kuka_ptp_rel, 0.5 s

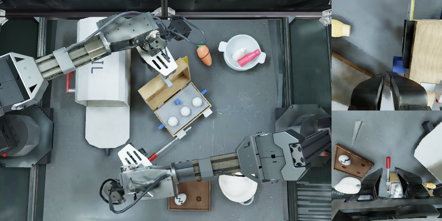R joints 10 44 -37 -4 90 -27, -79 45 80, 9 -12 -99, 78 62 0, 35. L joints 28 29 -20 -8 82 -11, 199 32 132, -13 -4 -99, -77 -63 12, 0. Camera -8 0 851, 11 -1 -99, 0 -100 1

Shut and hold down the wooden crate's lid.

R: PTP_REL {A1 0.00, A2 -0.05, A3 0.08, A4 0.02, A5 -0.03, A6 0.01}
R: GRIP(34.2)
L: PTP_REL {A1 -4.88, A2 2.12, A3 -6.56, A4 -0.08, A5 3.78, A6 -5.53}
